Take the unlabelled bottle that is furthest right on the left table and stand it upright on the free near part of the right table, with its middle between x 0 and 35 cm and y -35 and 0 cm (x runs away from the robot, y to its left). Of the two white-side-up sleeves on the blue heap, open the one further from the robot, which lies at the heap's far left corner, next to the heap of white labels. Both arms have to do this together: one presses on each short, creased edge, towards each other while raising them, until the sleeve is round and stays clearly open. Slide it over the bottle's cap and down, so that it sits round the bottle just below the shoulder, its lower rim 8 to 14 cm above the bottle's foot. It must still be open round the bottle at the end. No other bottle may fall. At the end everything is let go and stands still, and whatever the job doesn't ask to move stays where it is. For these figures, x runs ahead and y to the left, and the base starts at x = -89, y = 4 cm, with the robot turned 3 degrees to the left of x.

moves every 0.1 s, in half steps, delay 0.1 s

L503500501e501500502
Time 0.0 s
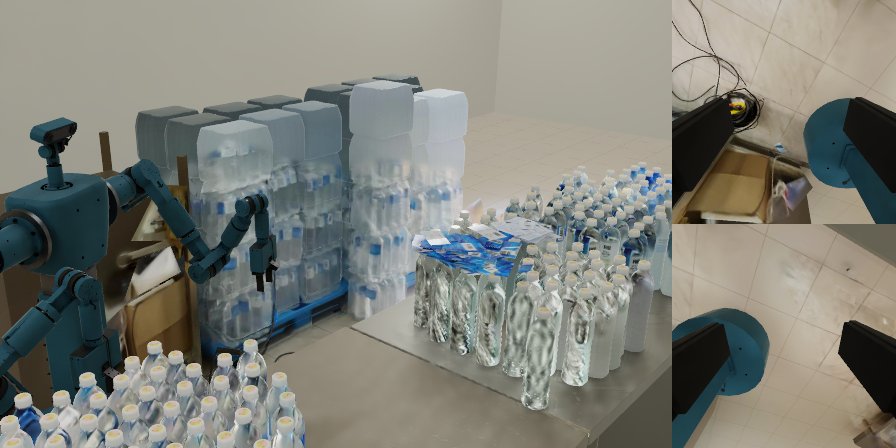C520 R356755641499600502467502406072e308718599 L441767833501600500471500404072e398749853 E500517

L513498500499502496500e502498508
L525498505498502492500e504498520
L535496510498502488500e507496529
L545494515497502484500e509494541
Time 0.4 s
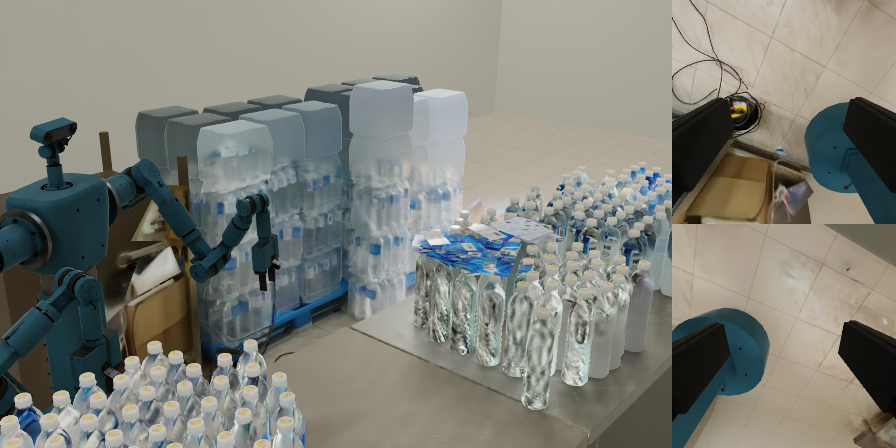C520 R356755641499600502467502406072e308718599 L447767836507600499472501404072e399748858 E500517

L553492521496502482500e510492551
L561488527498504480500e511488560
L568482529496506476500e511486568
L572476534498506473500e510482577
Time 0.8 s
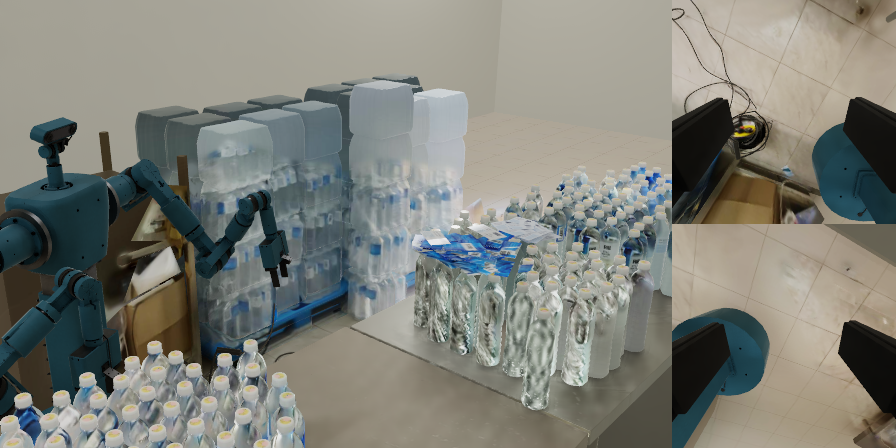C520 R356755641499600502467502406072e308718599 L460764842523597496469503405072e401745872 E500517

L575470537498506473500e508476584
L576464541497508472500e506470591
L575458543498510469500e501464596
L572450542498512469500e498456599
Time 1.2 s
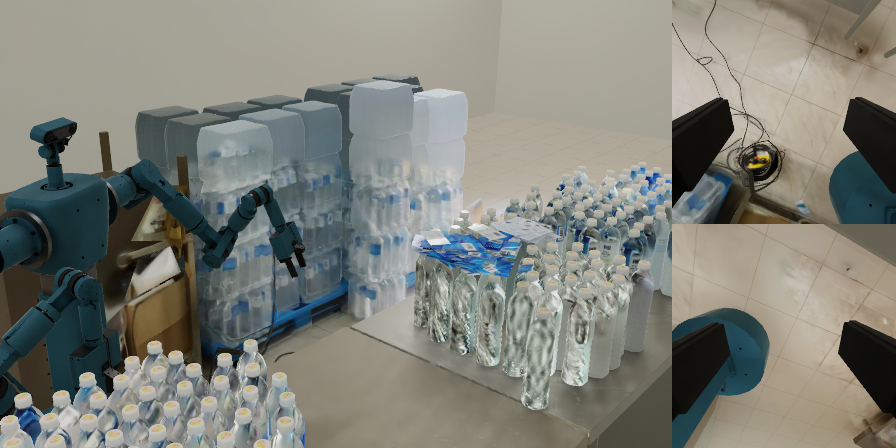C520 R356755641499600502467502406072e308718599 L474757849541591493466508406072e401739888 E500517

L568442541499512471500e496448600
L562438541501514470500e493440601
L556432539500516468500e485432604
L548426537501516470500e480426601
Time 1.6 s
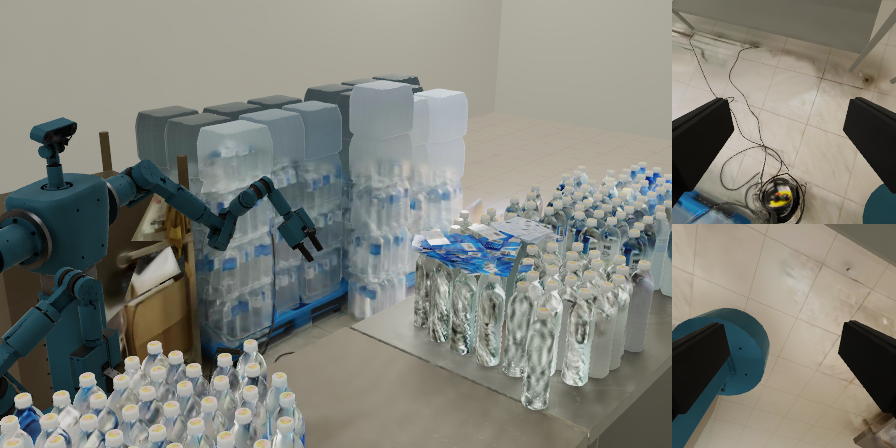C520 R356755641499600502467502406072e308718599 L489742858562577485458517411072e399725912 E500517

L541422535502516472500e476418596
L533420529500518473500e471410591
L521418527500520475500e464406585
L512416525501518477500e460400578
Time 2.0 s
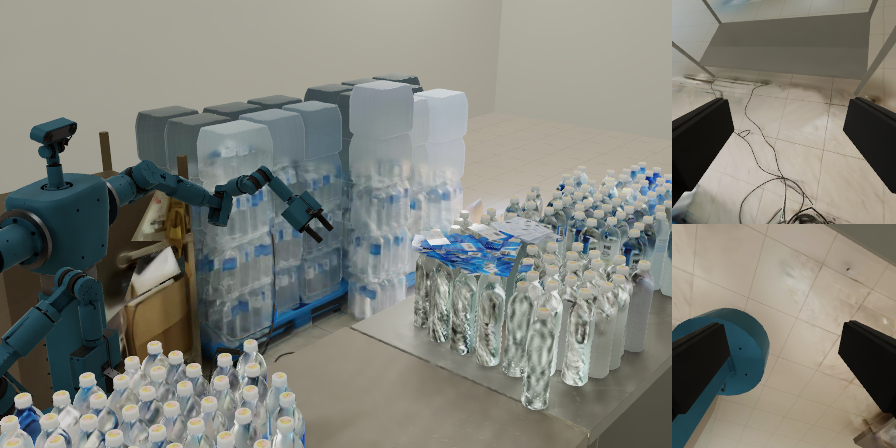C520 R356755641499600502467502406072e308718599 L495724863573564476450525417072e392706931 E500517

L507414523501518477500e456394571
L500414519501518477500e451390562
L490414516500518479500e446388553
L483414512500518481500e443386544
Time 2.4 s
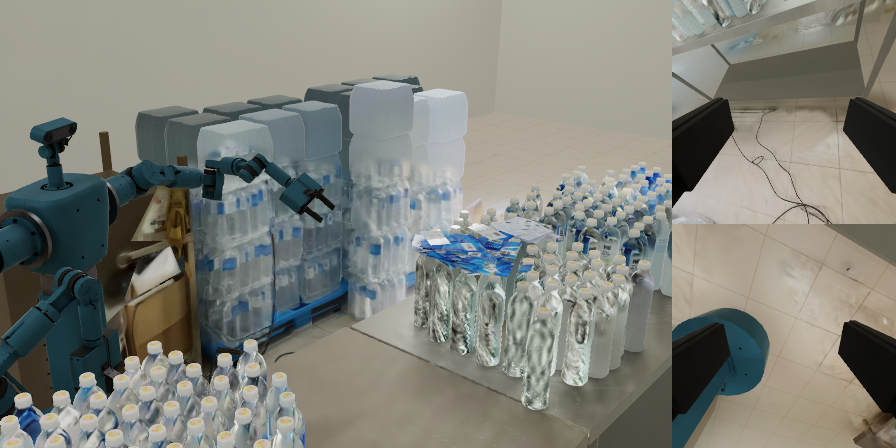C520 R356755641499600502467502406072e308718599 L495708866578553466444533423072e383686942 E500517

L480412511500516481500e441386534
L475412508500516481500e440388523
L473414507498514482500e439390513
L470414505499514484500e439392505
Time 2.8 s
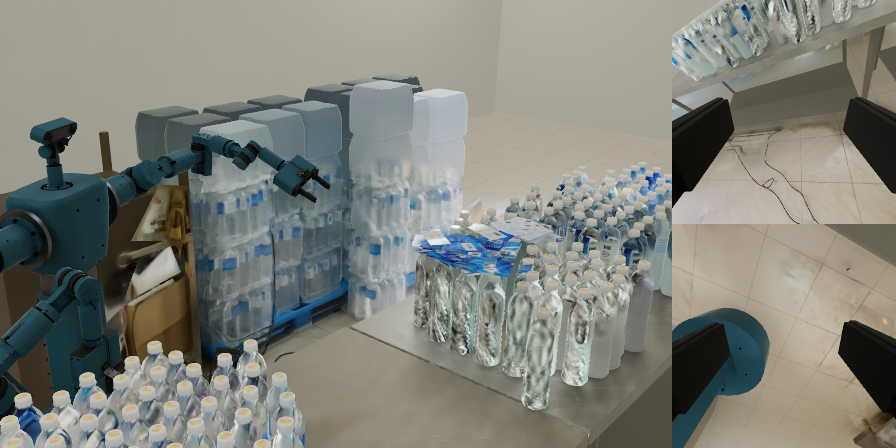C520 R356755641499600502467502406072e308718599 L490691867579542456440540430072e370663948 E500517

L467412502497512484500e437394495
L466420500497510484500e441400487
L466422500499510484500e442408483
L466422500500510485500e446414477
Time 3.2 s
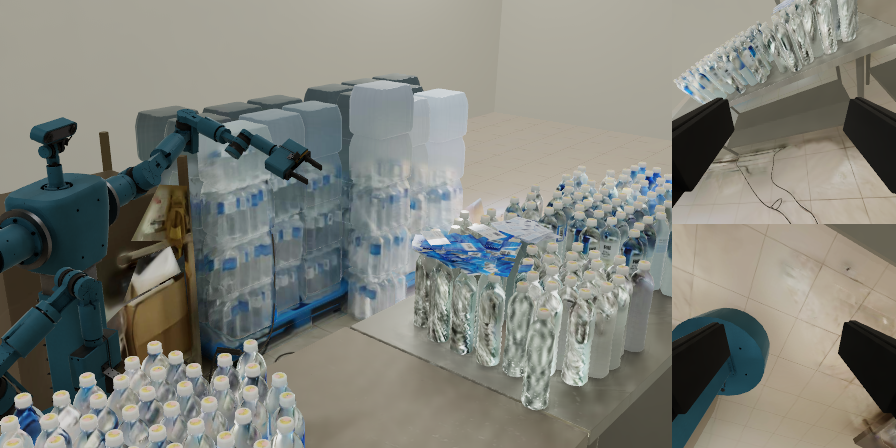C520 R356755641499600502467502406072e308718599 L482672867580531448439545434072e358642946 E500517

L466428498500510485500e449422472
L468430498498508486500e452428469
L468428491494506489500e456434468
L471436495498506488500e460442469
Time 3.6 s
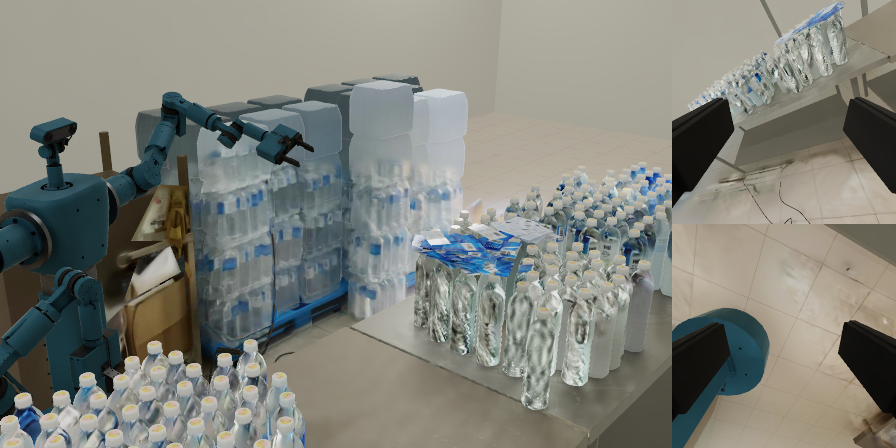C520 R356755641499600502467502406072e308718599 L475656866579522442440550437072e347625939 E500517

L473446494498506488500e466452471
L477452495499504490500e471460474
L482458495499504492500e476468476
L484466495499502492500e481476481
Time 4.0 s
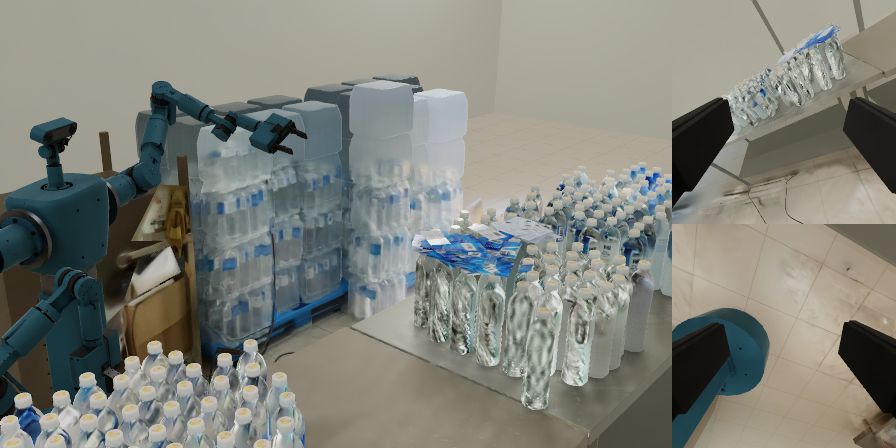C520 R356755641499600502467502406072e308718599 L470646864578516440442553438072e341617934 E500517

L488478495500502494500e486484488
L492486496e494492494
L497494499e497498499
hold
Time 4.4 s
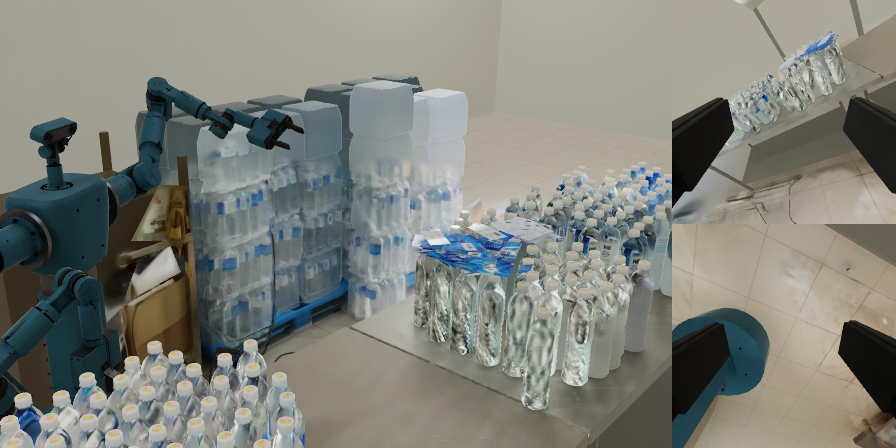C520 R356755641499600502467502406072e307719599 L469644864578515439442554439072e339614932 E500517

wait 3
R500502500502502499500e493502498
R496506499510512497500e477510493
R491510499517524493500e449520485
R487512494524536490500e424526478
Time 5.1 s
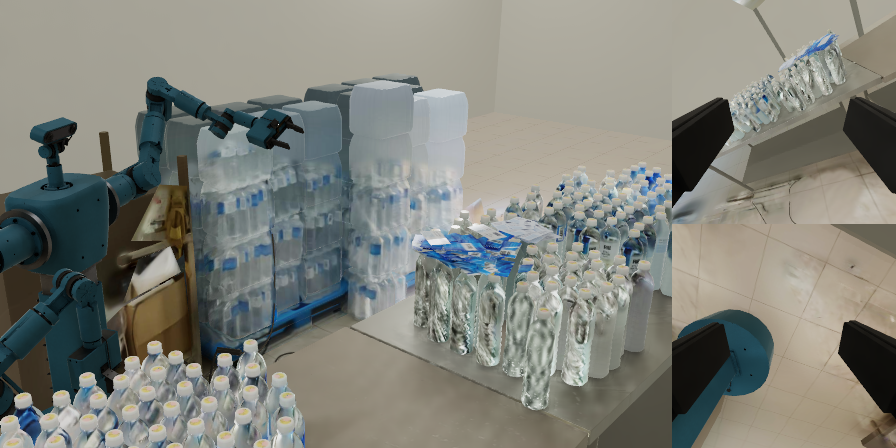C520 R356757641504599511456512411072e299721597 L469644864578515439442554439072e339614932 E500517

R484508484530546488500e400526475
R484498469533556485500e376522474
R483486453534564483500e355514475
R483468432533570479500e342498479
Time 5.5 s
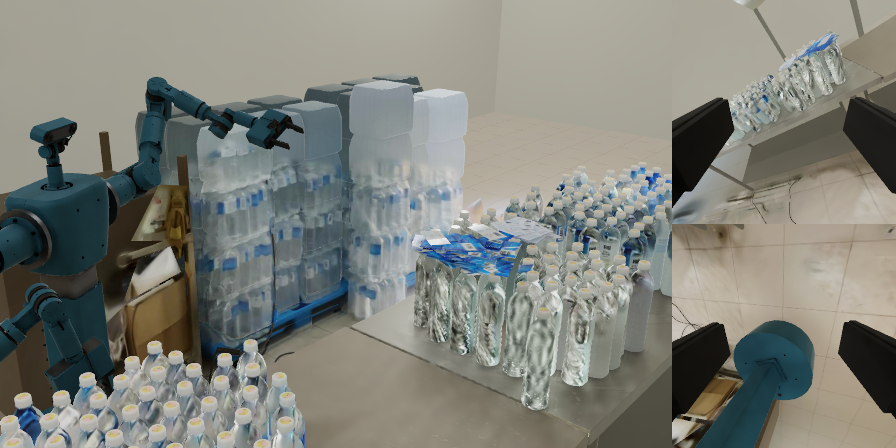C520 R354754634526592529427538444072e274723592 L469644864578515439442554439072e339614932 E500517

R480446412530572476500e333478484
R477420396525572473500e331452491
R476392386520572471500e337428497
R476362384515566468500e350402504
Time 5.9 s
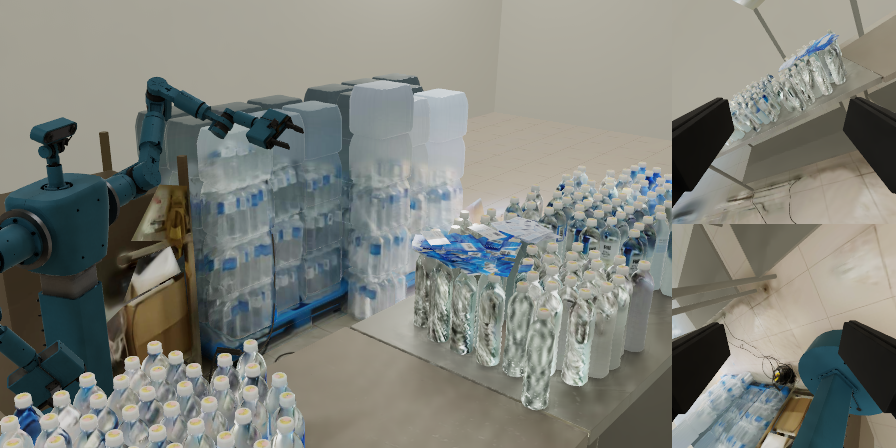C520 R351738616556579525420560490072e246714590 L469644864578515439442554439072e339614932 E500517

R481332395509558463500e366380509
R490308417505548463500e391362514
R503294451500534462500e419350515
R520284491498522461500e447344517
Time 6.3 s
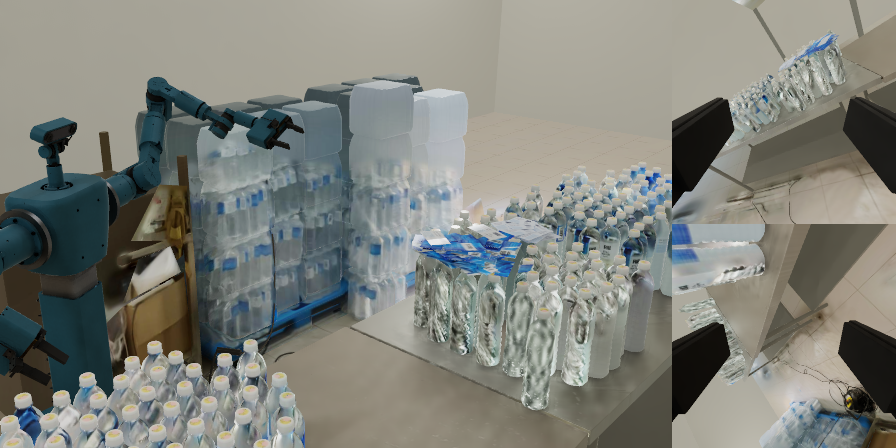C520 R350691598584554502447582522073e222685593 L469644864578515439442554439072e340614932 E500517

R536288535499510465500e475344519
R549304573500498466500e502350518
R559326603501488470500e521362519
R557346622503482476500e535378516
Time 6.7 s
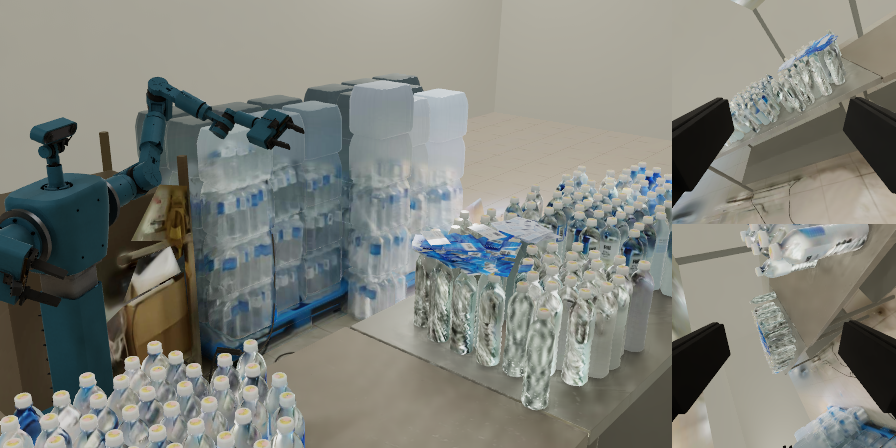C520 R360650614595531505469592523073e220657596 L469644863578515439442554439072e340614932 E500517

R553378632505478482500e546396512
R546406628505476484500e548416512
R536432610505478490500e543434509
R525454584504484494500e536452507
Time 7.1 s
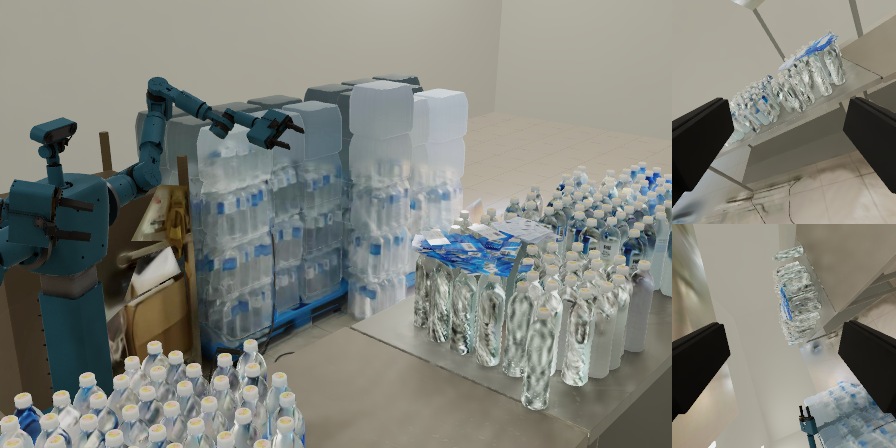C520 R369631639596520521475594522073e227641598 L469644863578515439442554439072e340614932 E500517

R515476552503492497500e522474503
R506492519e509490501
R501498504
hold
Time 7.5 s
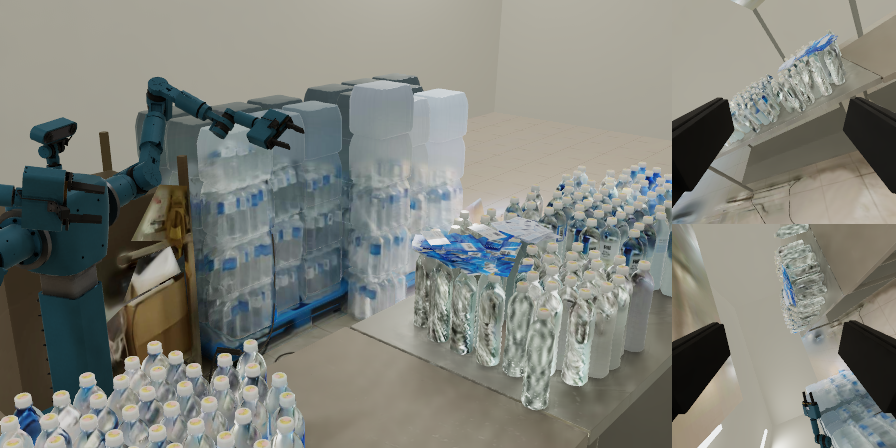C520 R370629644595519524475594523073e231637599 L469644863578515439442554439072e340614932 E500517

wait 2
B504503500
B508505500
B513507499
B516509499
B517510499
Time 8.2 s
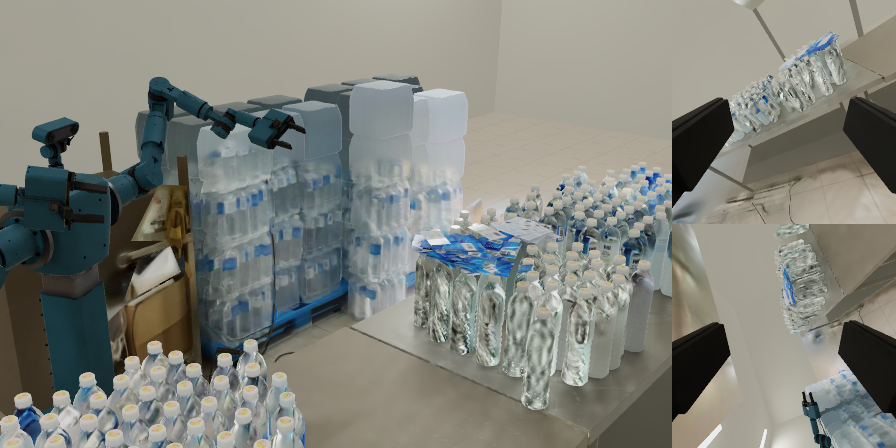C520 R373629644595519524475594523073e234637600 L472644864578515439442554439072e343614933 E500517

B517510499
B517510499
B517510499
B517510499
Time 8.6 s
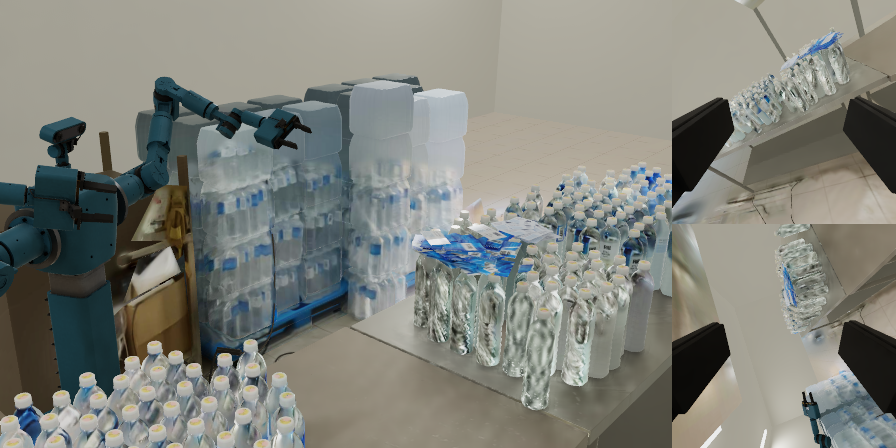C520 R378629645595519524475594523073e238637601 L477644865578515439442554439072e348614934 E500517

B517510499
B517509499
B517509499
B517509499
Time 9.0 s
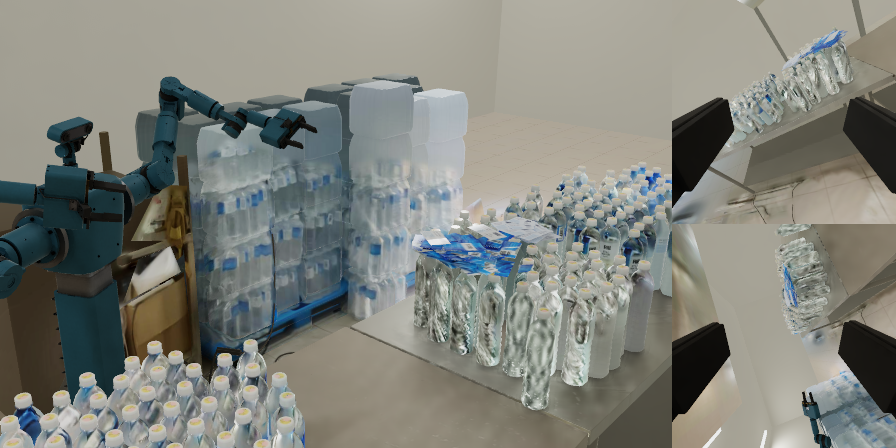C520 R383629646595519524475594523073e243637602 L482644866578515439442554439072e353614934 E500517

B517510499
B517510498
B517510498
B517510498
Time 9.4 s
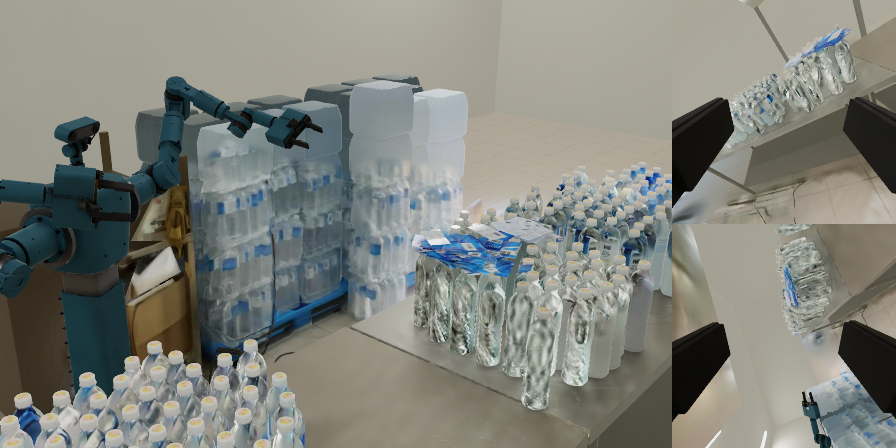C520 R387629647595519523475594523073e247637603 L487644866578515439442554439072e358614935 E500517

B516510498
B516510499
B517510499
B517509498
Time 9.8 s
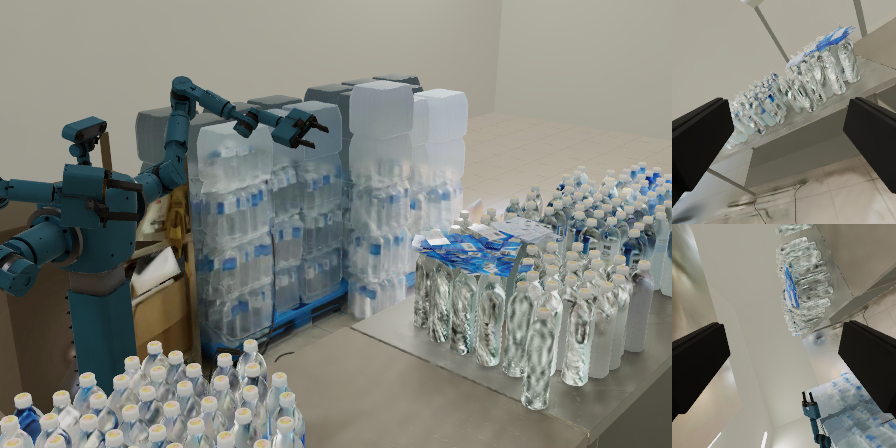C520 R392629648595519523476594523073e252637604 L492644867577515438442554439072e363614936 E500517

B517509499
B517509498
B517510498
B517510498
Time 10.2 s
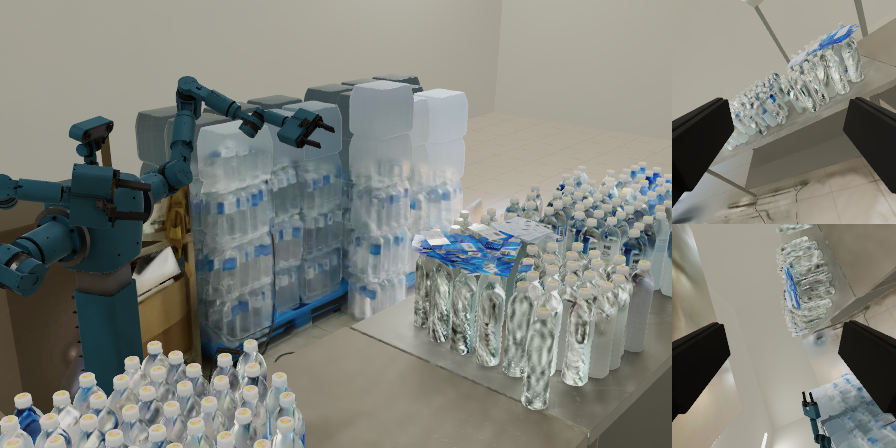C520 R395629648595519523476594523073e256637605 L496644867577515438441554440072e368614937 E500517

B517510499
B517510499
B517510499
B517510498
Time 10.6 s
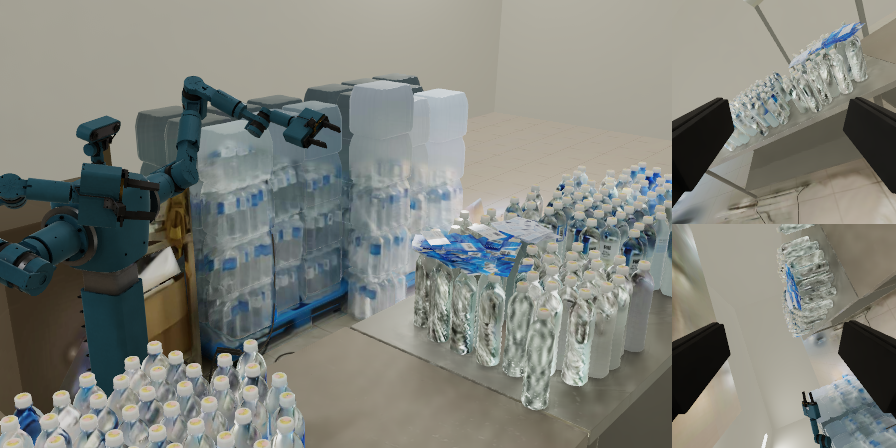C520 R401629649595519523476594523073e261637606 L502644868577515438441554440072e374614938 E500517

B517510498
B517510498
B517509498
B517509498
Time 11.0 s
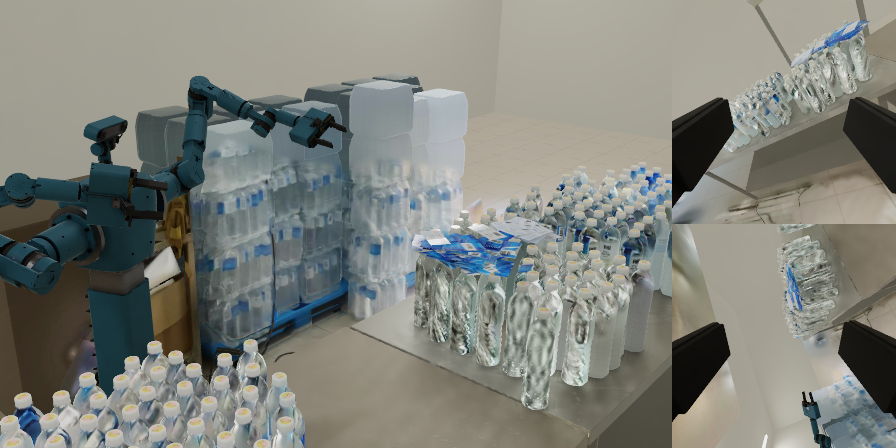C520 R405629650596519522476594523073e265637607 L507644868577515438441554440072e378614938 E500517

B517509499
B517510499
B516510499
B516510498
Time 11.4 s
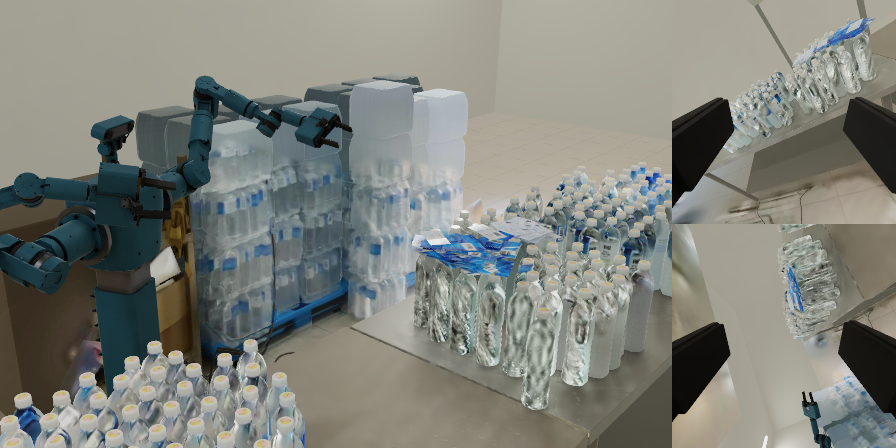C520 R410629650596519522476594523073e269637608 L512644869577515438441554440072e384614939 E500517

B517510498
B517510498
B517510498
B517510498
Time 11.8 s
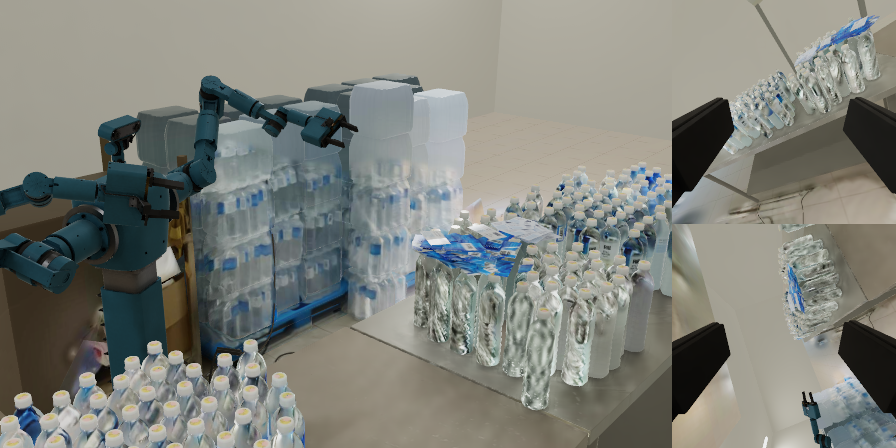C520 R413629651596519522476594523073e273637609 L517644869577515437441554440072e389614940 E500517

B517510498
B517510499
B517510499
B517509499
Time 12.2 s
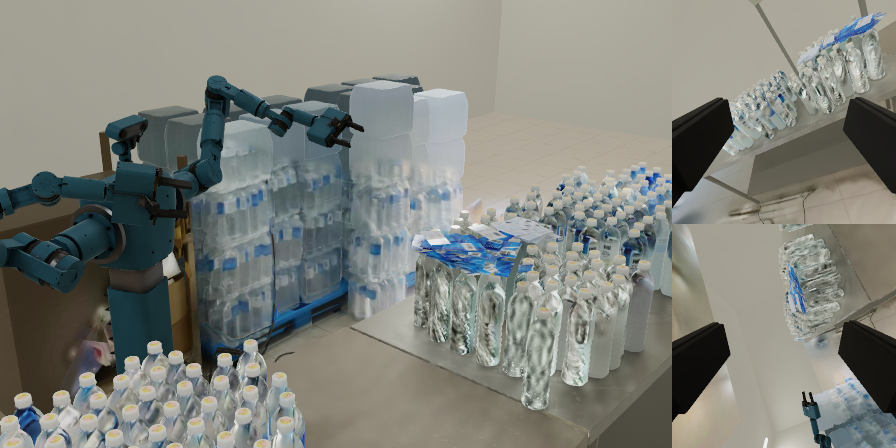C520 R419629652596519522476594523073e278637610 L522644870576515437441554440072e395614941 E500517

B517509499
B517509498
B517510498
B517510498
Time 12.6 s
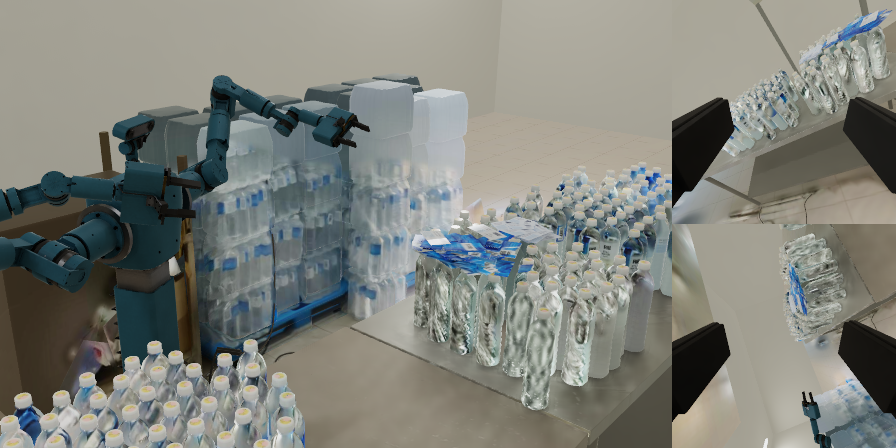C520 R423629652596519521476594523073e283637611 L527644870576515437441554440072e400614941 E500517

B517510498
B517510498
B517510499
B517510499
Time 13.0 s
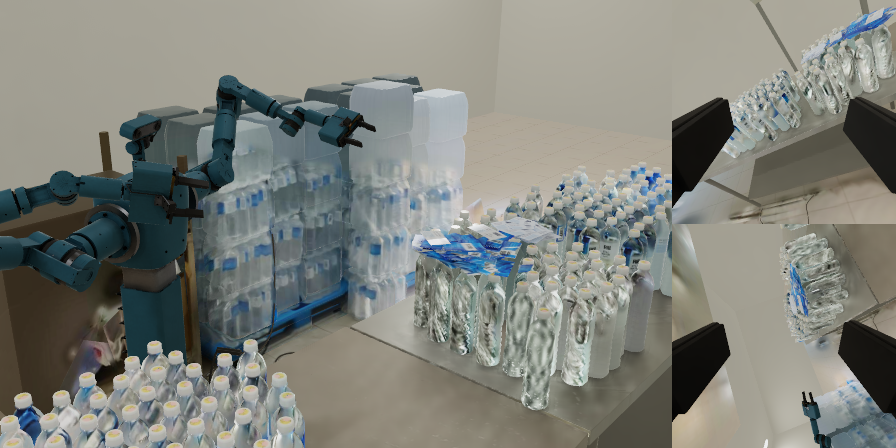C520 R427629653596519521476594523073e287637612 L532644870576515437440554441072e404614942 E500517

B517510499
B517510498
B517510498
B517509498
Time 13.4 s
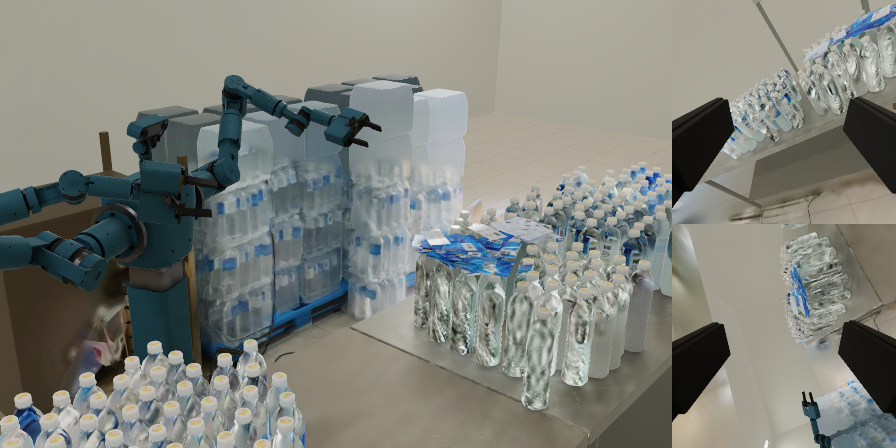C520 R432629653596519521476594523073e291637613 L537644871576515437440554441072e410614943 E500517

B517509498
B516509499
B516510499
B516510499
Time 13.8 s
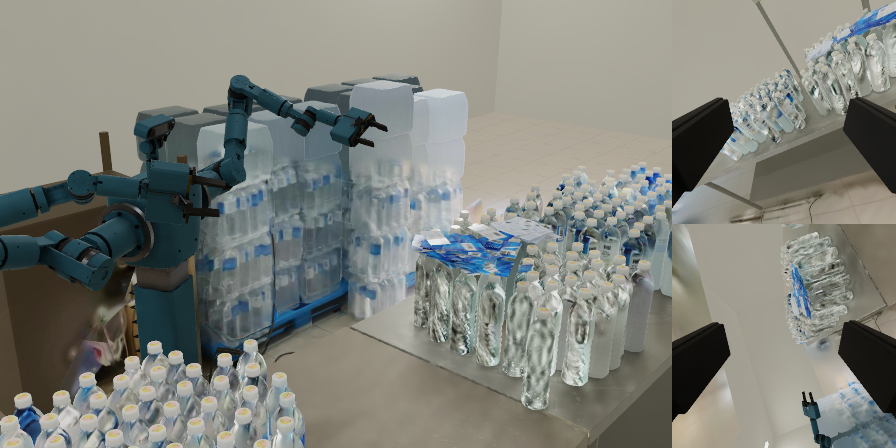C520 R436629654596519521476594523073e295637614 L542644871576515437440554441072e415614943 E500517

B517510498
B517510498
B517510498
B517510498
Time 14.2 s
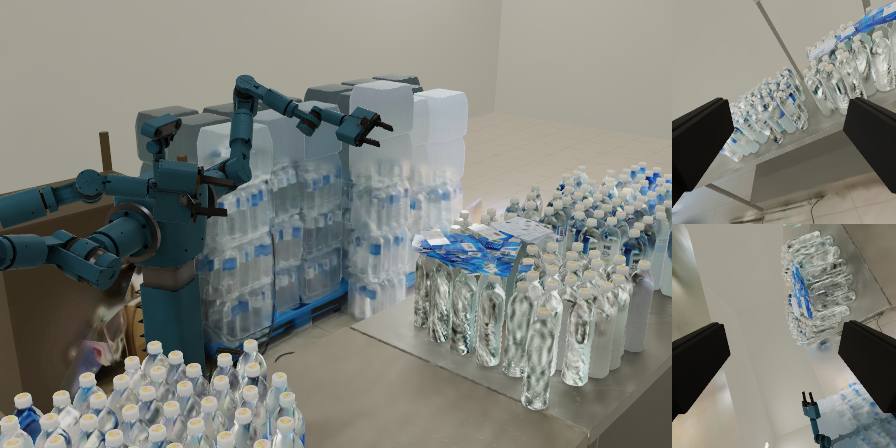C520 R441629655596519521476594524073e300637615 L548644871576515436440554441072e421614944 E500517

B517510499
B517510499
B517510498
B517509498
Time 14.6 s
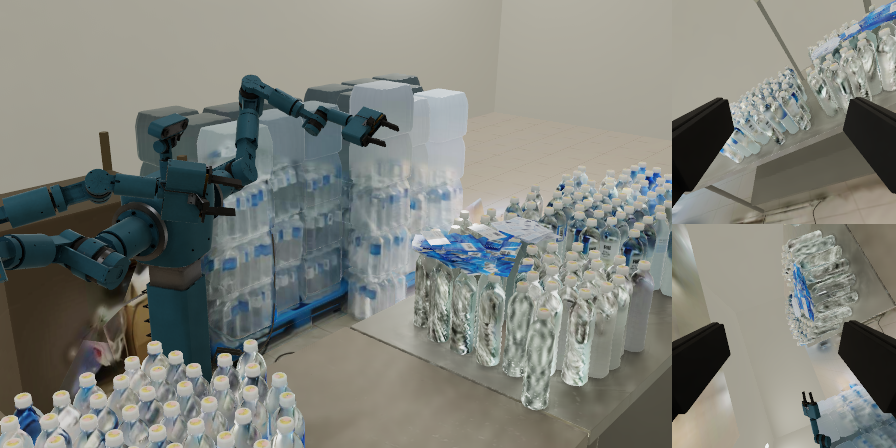C520 R446629655596519520476594524073e305637616 L553644872576515436440554441072e426614945 E500517

B517509498
B517509498
B517510499
B517510499
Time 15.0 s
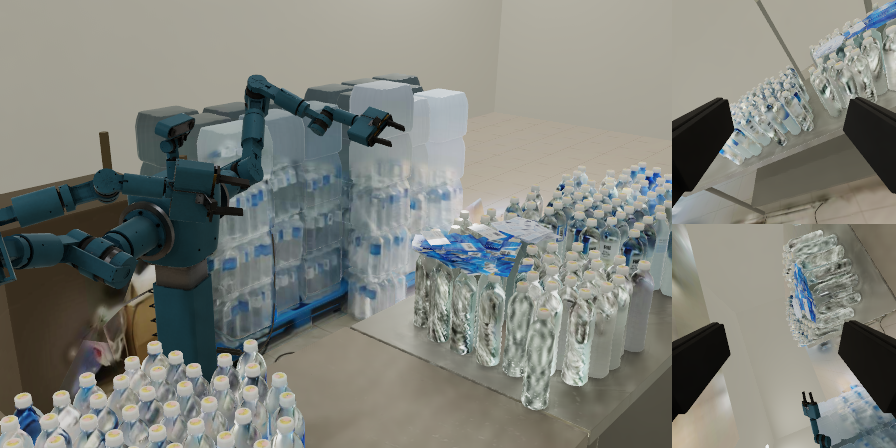C520 R450629656596519520476594524073e309637617 L558644872575515436440554441072e431614945 E500517

B517510499
B517510499
B517510498
B517510498
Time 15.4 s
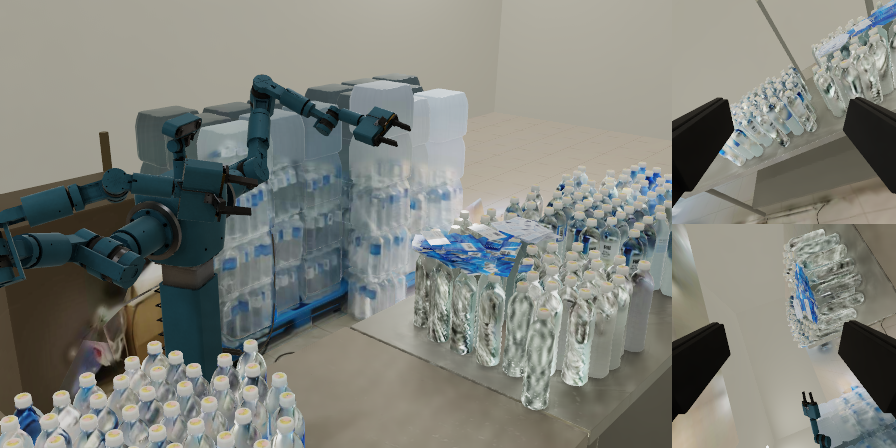C520 R455629657596519520476594524073e314637618 L563644872575515436439554441072e437614946 E500517

B517510498
B517510498
B516510499
B516510499
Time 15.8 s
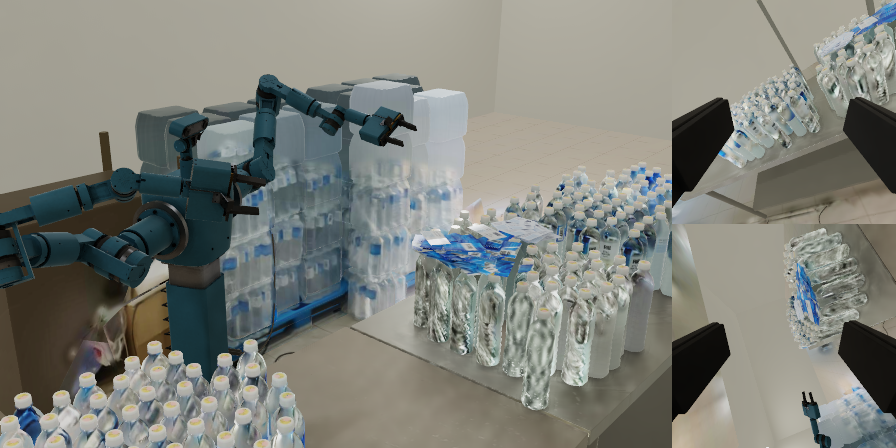C520 R459629657596519520476594524073e318637619 L568644873575515436439554442072e442614946 E500517

B516509498
B517509498
B517509498
B517510498
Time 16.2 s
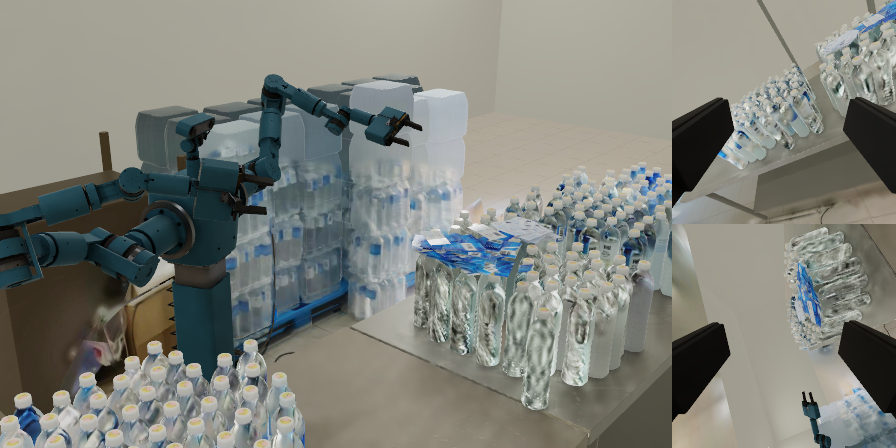C520 R464629658596519519476594524073e322637620 L573644873575515435439554442072e447614947 E500517

B517510499
B517510499
B517510499
B517510498
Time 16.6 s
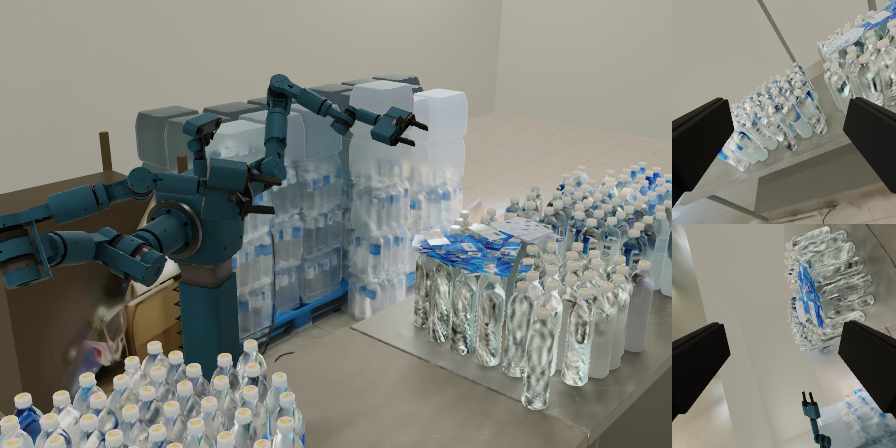C520 R468629658596519519477594524073e326637620 L577644873575515435439554442072e452614948 E500517

B517510498
B517510498
B517510499
B517510498
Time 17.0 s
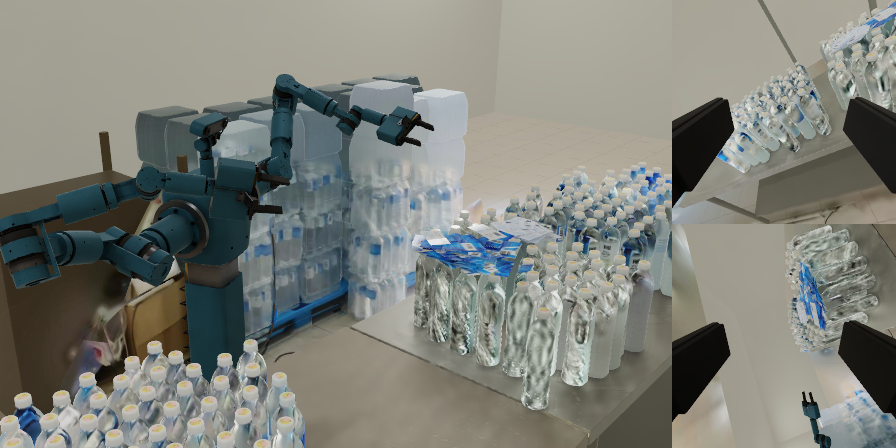C520 R472629659596519519477594524073e331637621 L582644873575515435439554442072e457614948 E500517

B517510498
B517509499
B517509499
B517509498
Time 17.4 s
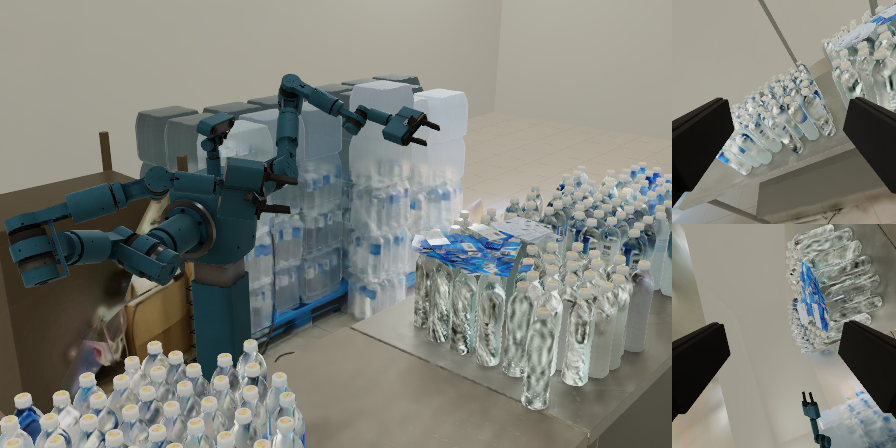C520 R477629659596519519477594524073e335637622 L588644873574515435439554442072e462614949 E500517

B517510498
B517510499
B516510498
B516510498
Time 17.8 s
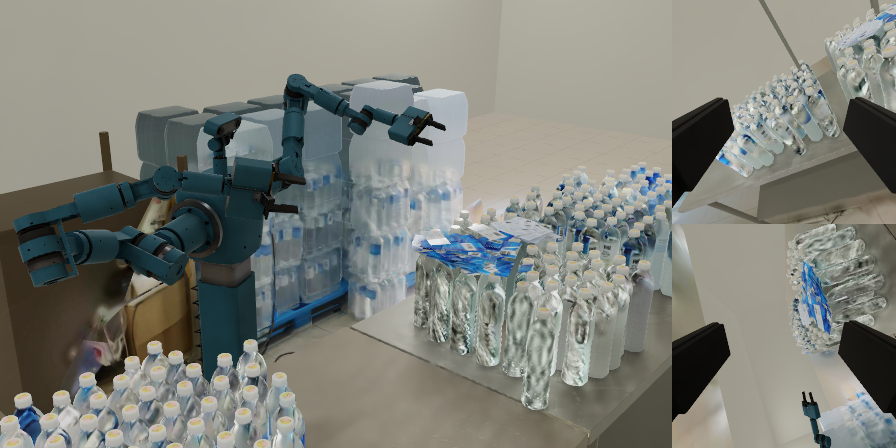C520 R482629660596519518477594524073e340637623 L593644874574515435439554442072e468614949 E500517

B516510498
B517510498
B517510499
B517510499
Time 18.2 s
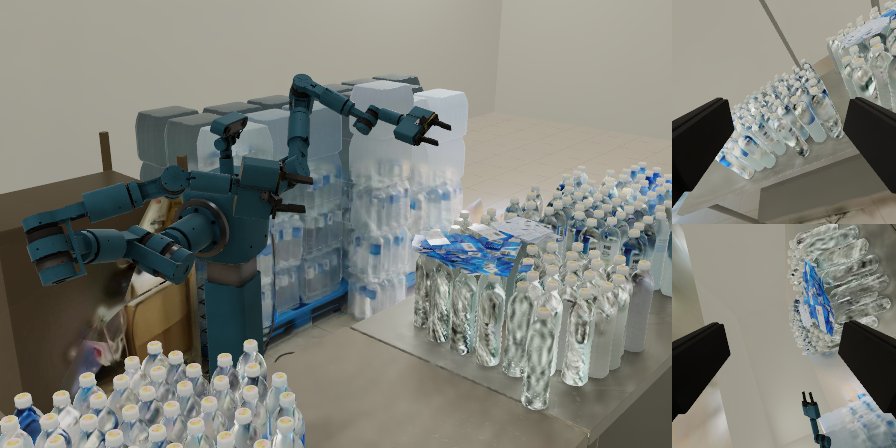C520 R486629660596519518477594524073e344637624 L598644874574515434438554443072e473614950 E500517

B517510499
B517510498
B517509498
B517509498
